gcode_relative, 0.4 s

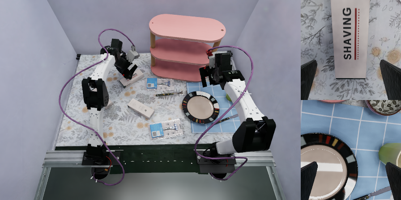R 369 -305 196, 68 -9 -72, 12 -96 24, 91. L 509 186 90, 30 -40 -87, -80 -60 0, 85. Camera -185 18 943, 50 2 -87, 0 -100 -2

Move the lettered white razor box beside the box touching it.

T2 G91 G1 X6.7 Y-9.0 Z-40.1 A0.0 B0.0 C0.0 S80.1
